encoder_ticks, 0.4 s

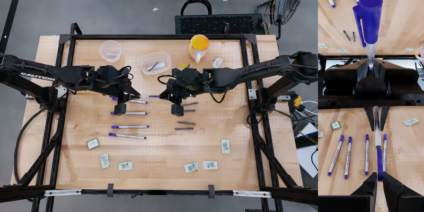R joints 2 88 54 -4 1 2, -3 -23 154, 2 78 -62, 100 -2 0, 7. L joints 1 77 46 -11 1 1, -3 77 154, 0 -76 -65, 100 -1 0, 8. Camera -309 -17 972, 31 1 -95, 1 -100 -1
2067,3053,2664,2004,2060,2068,7,2061,2923,2577,1928,2054,2058,8

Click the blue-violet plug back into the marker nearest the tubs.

2065,3073,2681,2006,2057,2065,0,2062,2923,2577,1928,2054,2058,0
